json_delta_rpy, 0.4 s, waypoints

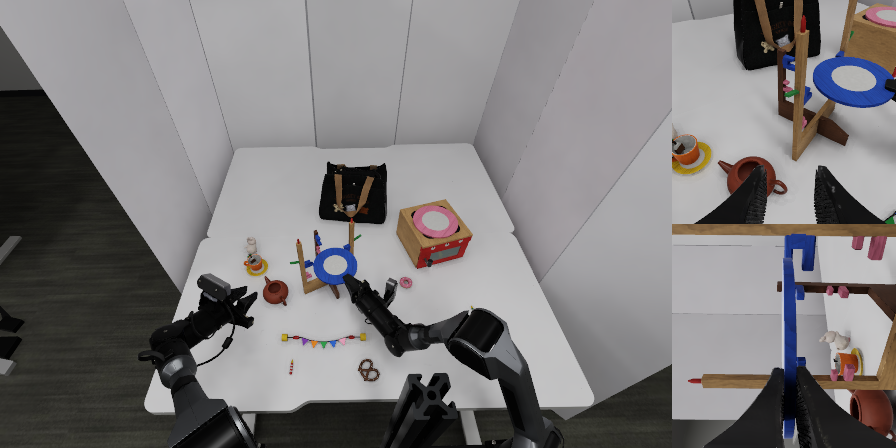R 407 57 157, 82 58 2, 2 1 -100, 6. L 303 305 255, 77 -46 -44, -51 -86 -1, 26. Camera -129 78 961, 68 1 -73, 0 -100 -2

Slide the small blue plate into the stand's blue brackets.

{"right": {"position": {"x": 22.8, "y": 14.4, "z": -9.6}, "rotation": {"roll": -1.0, "pitch": 0.9, "yaw": 0.5}, "grip": 0.00}, "left": {"position": {"x": -0.1, "y": 0.1, "z": 0.3}, "grip": 0.27}}
